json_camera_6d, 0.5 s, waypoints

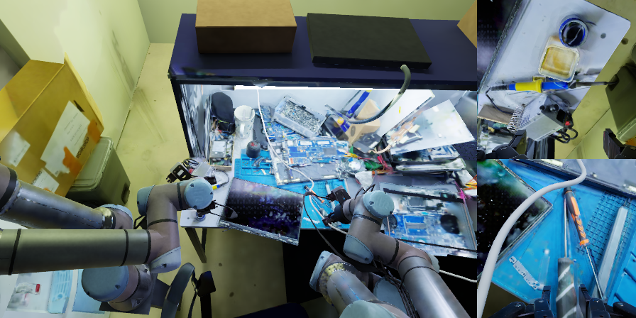R 349 225 997, -12 34 93, 89 -38 25, 35. L -164 89 972, -20 -2 98, -94 27 -19, 87. Camera 992, 2 -54 -84
{"right": {"position": [0.349, 0.225, 0.997], "rotation": [-0.442, -0.860, 0.254, 0.889, -0.382, 0.255], "gripper": 0.035}, "left": {"position": [-0.164, 0.089, 0.972], "rotation": [0.263, 0.962, 0.072, -0.943, 0.272, -0.192], "gripper": 0.087}}

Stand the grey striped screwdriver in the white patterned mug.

{"right": {"position": [0.347, 0.231, 1.011], "rotation": [-0.441, -0.860, 0.255, 0.889, -0.380, 0.255], "gripper": 0.035}, "left": {"position": [-0.164, 0.089, 0.972], "rotation": [0.264, 0.962, 0.072, -0.943, 0.273, -0.192], "gripper": 0.087}}
